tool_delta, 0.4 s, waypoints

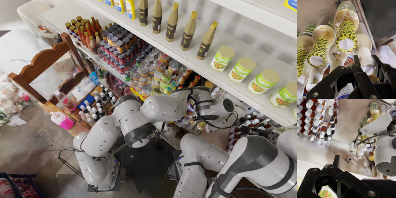R 438 611 181, 20 88 43, -94 5 34, 89. L 337 1001 395, -17 97 18, -91 -8 -40, 29. Camera 1275, 1 88 48, 100 -1 0

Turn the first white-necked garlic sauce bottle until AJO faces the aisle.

R500499500500500500500 L500502492497503498471
